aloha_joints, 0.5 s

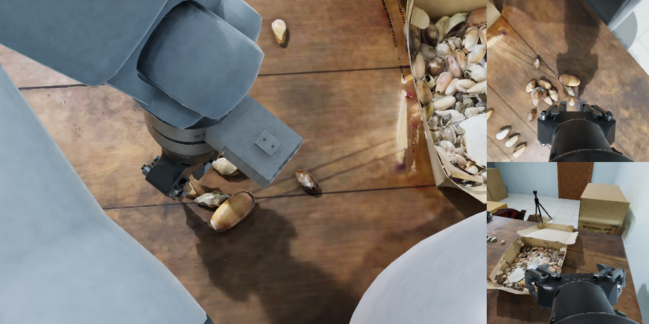R joints -117 70 70 135 24 -29 -31, 298 -340 166, 77 20 -60, 27 -96 2, 103. L joints 133 60 -57 -121 -24 27 25, 279 168 19, 0 0 -100, -73 69 0, 24. Camera 13 200 850, 32 -10 -94, -9 -99 7
[2.320, 1.045, -0.995, -2.109, -0.411, 0.479, 0.441, 0.23, -2.048, 1.222, 1.224, 2.350, 0.427, -0.514, -0.535, 1.00]

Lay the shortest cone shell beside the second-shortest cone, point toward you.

[2.334, 1.055, -0.995, -2.094, -0.414, 0.477, 0.442, 0.07, -2.048, 1.222, 1.224, 2.350, 0.427, -0.514, -0.535, 1.00]
